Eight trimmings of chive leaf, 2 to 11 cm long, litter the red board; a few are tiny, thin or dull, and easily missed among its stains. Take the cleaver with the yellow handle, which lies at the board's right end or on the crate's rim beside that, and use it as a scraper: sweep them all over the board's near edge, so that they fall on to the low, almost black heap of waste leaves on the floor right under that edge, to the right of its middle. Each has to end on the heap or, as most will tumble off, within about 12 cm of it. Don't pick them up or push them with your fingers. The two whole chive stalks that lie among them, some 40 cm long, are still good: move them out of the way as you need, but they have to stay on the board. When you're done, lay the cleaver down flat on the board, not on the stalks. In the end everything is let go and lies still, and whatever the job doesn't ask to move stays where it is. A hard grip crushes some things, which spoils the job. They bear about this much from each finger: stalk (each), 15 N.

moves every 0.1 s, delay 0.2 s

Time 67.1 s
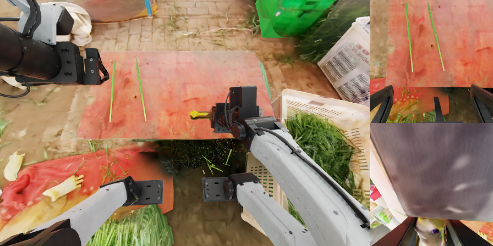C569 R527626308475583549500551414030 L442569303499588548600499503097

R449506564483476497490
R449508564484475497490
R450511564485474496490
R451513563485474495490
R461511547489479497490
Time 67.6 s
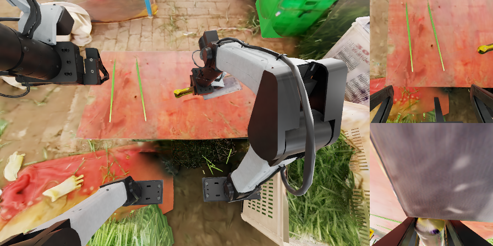C569 R509628338471595514527522406030 L442569303499588548600499503097

R470509532495484498490
R483503510497490499490
R489501502500495500490
R493501495499497500490
R494502490496498499490
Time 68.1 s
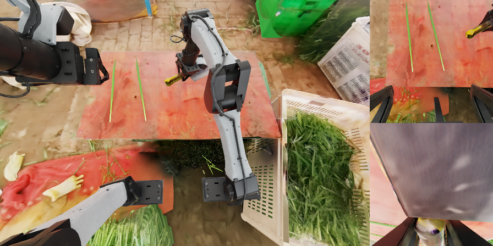C569 R498632356474597497548510413030 L442569303499588548600499503097

R494502490496499499490
R494503491497499499490
R495505492497499499490
R497505492496500499490
R500503494
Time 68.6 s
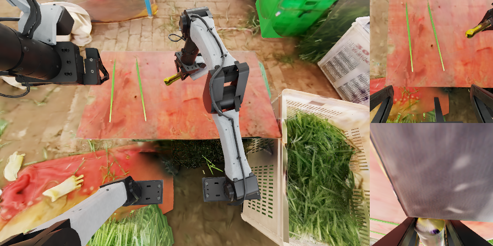C569 R497631356474597497550510414030 L442569303499588548600499503097

R501502498
R501502500
R500502502
hold
hold
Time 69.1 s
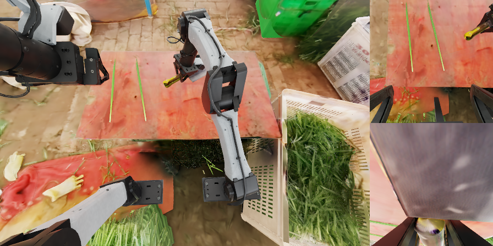C569 R497632354475597494550508414030 L442569303499588548600499503097

hold
R500498501
R500498501
hold
hold
